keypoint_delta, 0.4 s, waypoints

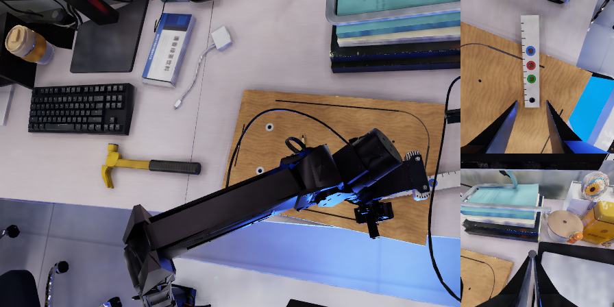R 124 701 266, 1 56 83, 100 0 -2, 4. L -71 787 122, 26 97 4, 11 1 -99, 46. Camera 830, -41 88 25, 91 42 0

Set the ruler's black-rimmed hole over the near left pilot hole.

R500500500506499499497499499 L500508501502501496500500505
